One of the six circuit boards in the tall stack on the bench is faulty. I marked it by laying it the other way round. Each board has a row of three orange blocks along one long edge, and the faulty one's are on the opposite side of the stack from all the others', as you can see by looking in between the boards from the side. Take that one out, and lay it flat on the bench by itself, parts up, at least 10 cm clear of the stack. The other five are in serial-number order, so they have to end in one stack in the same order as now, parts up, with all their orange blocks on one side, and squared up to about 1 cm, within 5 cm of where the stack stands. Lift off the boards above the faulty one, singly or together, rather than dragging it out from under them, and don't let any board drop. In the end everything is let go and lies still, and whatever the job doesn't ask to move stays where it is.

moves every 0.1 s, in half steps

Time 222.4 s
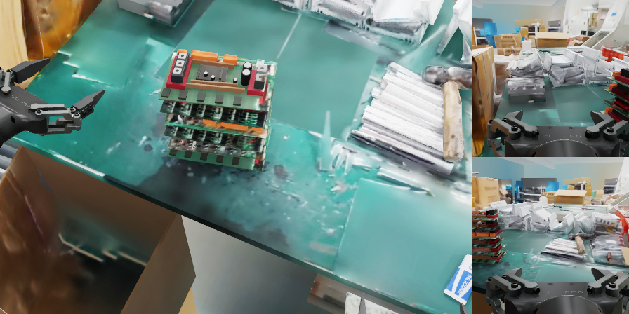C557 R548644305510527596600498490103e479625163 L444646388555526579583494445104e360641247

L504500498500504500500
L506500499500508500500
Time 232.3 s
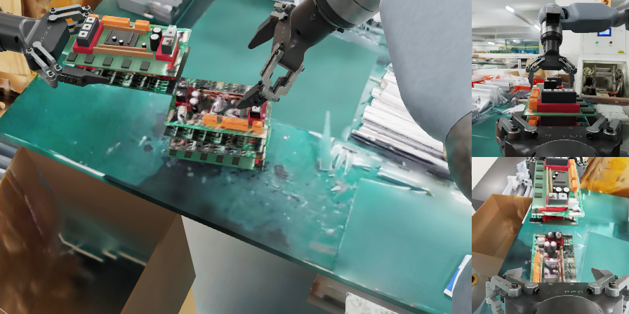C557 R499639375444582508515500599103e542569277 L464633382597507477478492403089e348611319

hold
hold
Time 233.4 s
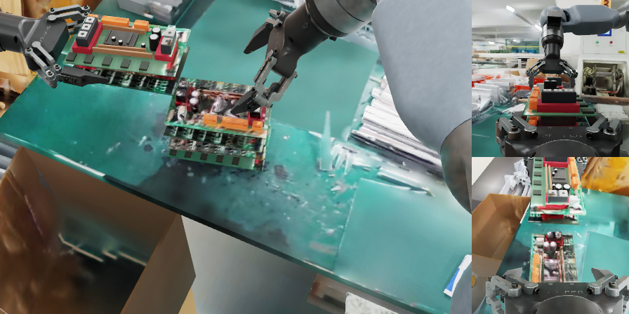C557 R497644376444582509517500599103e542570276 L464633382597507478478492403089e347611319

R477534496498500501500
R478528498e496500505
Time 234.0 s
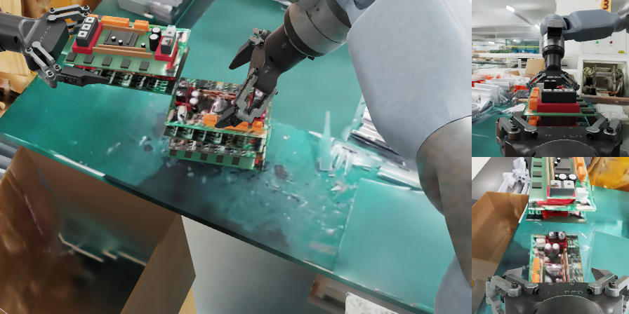C557 R492651376444582509517501599103e540572278 L464633382597508478478492403089e347611319

R491514500
R496506497
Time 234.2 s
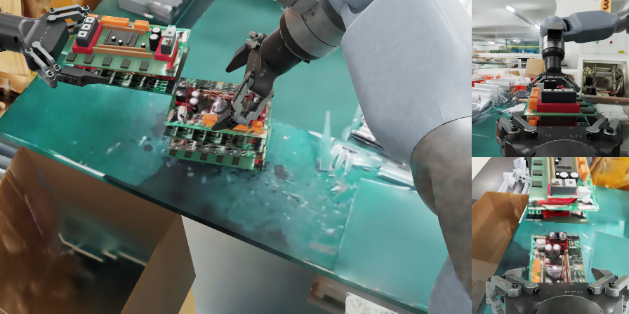C557 R491652376444582509517501599103e540573278 L464633382597508478478492403089e347611319

R500502500500500500463
R500502500500500500463
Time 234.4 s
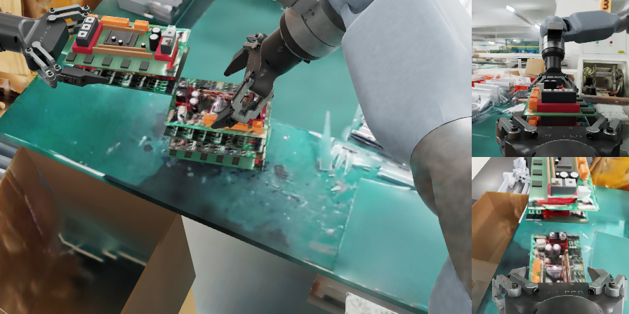C557 R491652376444582509517501599091e540573278 L464633382597508478478492403089e347611319

R500500500500500500473
R499502498500500500478
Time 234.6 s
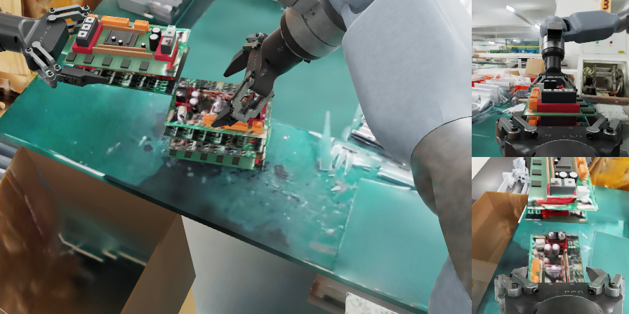C557 R491652376444582509517501599089e540573278 L464633382597508478478492403089e347611319

R499502498500500500478
R499502498500500500478
R499492498
R499480498
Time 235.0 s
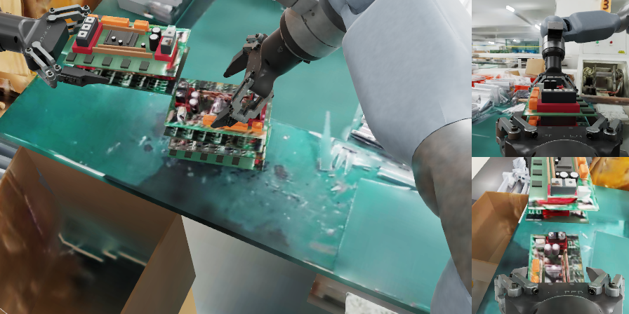C557 R491652376444582509517501599089e540573278 L464633382597508478478492403089e347611319

R498472501
R500468504
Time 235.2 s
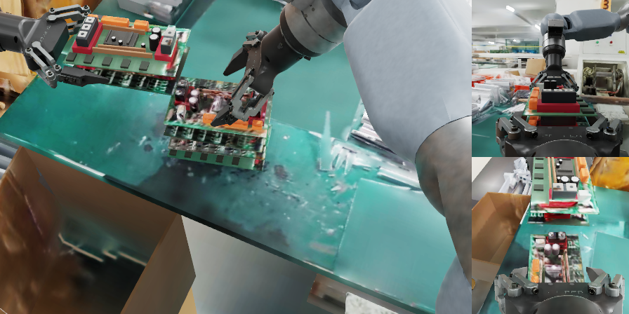C557 R491650375444582508517501599089e540571278 L464633382597508478478492403089e347611319

R500476504e504476500
R500488504e503482501
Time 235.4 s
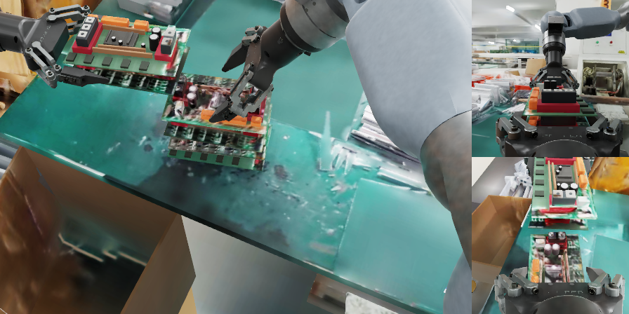C557 R491648375444582508517501599089e541570278 L464633382597508478478492403089e347611319

R503494505
R500494504
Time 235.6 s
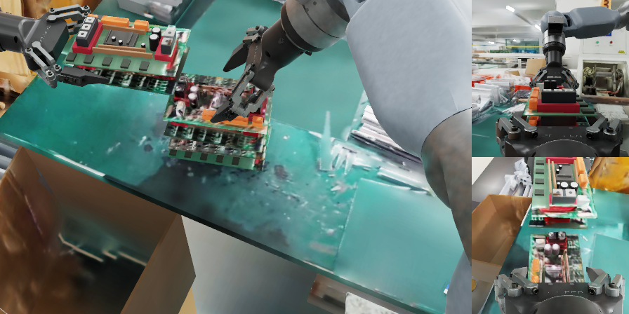C557 R491648375444582508517501599089e541569278 L464633382597508478478492403089e347611319

R500494504
R500494504
R499494503
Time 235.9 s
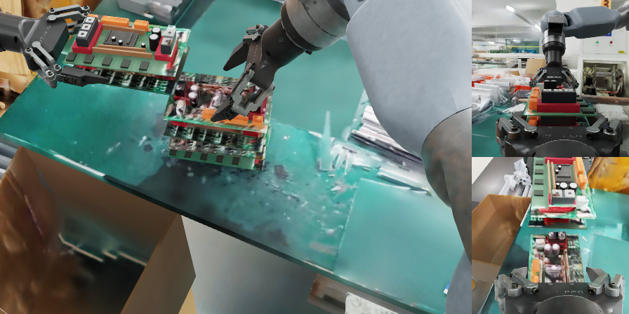C557 R491648376444582509517501599089e541569278 L464633382597508478478492403089e347611319

R499496503
hold
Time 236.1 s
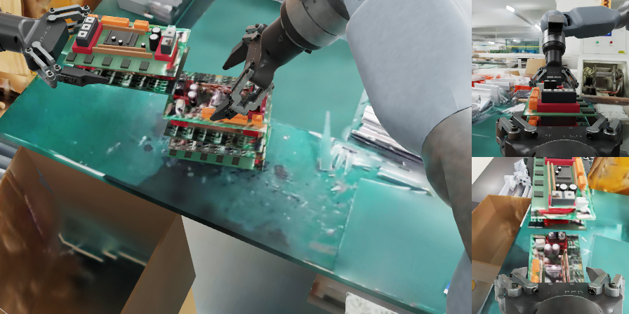C557 R491648376444582509517501599089e541569278 L464633382597508478478492403089e347611319

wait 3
R511498494500506500490
R521500488500512500490
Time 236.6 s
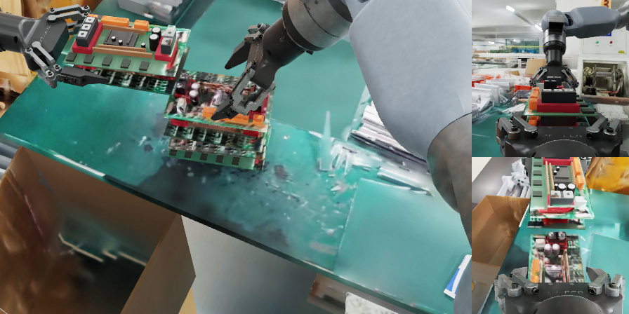C557 R493647375444582511520501598089e543569276 L464633382597507478478492403089e347611319

R541500475500524500490
R550502466500534500490
